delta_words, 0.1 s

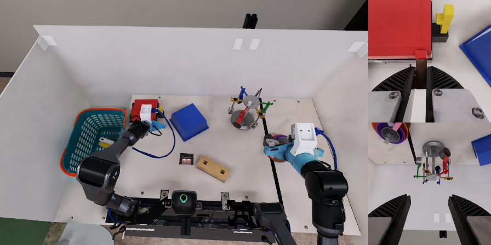R 327 595 283, 5 63 77, -100 2 5, 63. L -175 859 492, 3 82 57, 100 0 -5, 16. Camera 1077, -1 86 50, 100 1 0

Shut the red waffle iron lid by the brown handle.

R tipaway 0 open 1 L right 1 down 13 tipright 1 close 3
